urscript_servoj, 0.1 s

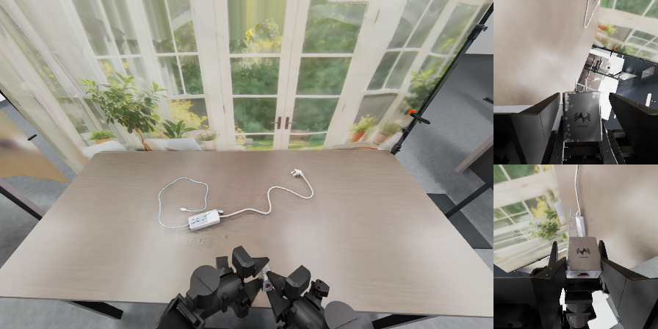R joints 20 45 8 19 -23 101, 242 -62 133, 69 66 -28, -41 4 -91, 39. L joints -35 83 22 45 22 -101, 270 -48 125, 51 -82 -26, 38 -6 92, 65. Camera 92 -4 693, 72 2 -70, 4 -100 1
servoj([0.3431, 0.7893, 0.1448, 0.3333, -0.3992, 1.7668]) # right
rq_move(139) # right
servoj([-0.6143, 1.4485, 0.3759, 0.7905, 0.3807, -1.7606]) # left
rq_move(62) # left

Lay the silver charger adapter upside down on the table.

servoj([0.3451, 0.7872, 0.1488, 0.3378, -0.3985, 1.7713]) # right
rq_move(179) # right
servoj([-0.6111, 1.4408, 0.3806, 0.7729, 0.3845, -1.7570]) # left
rq_move(63) # left
